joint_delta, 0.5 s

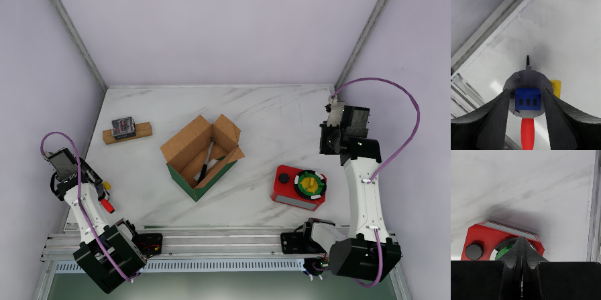R joints -10 60 64 -51 -7 -7, 271 -335 233, 69 0 -72, 1 -100 0, 0. L joints 38 53 37 -34 -6 -6, 180 467 119, 43 47 -77, 73 -68 -1, 42. Camera -184 -6 960, 51 -1 -86, -1 -100 0

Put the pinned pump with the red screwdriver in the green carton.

L499507491514504498501
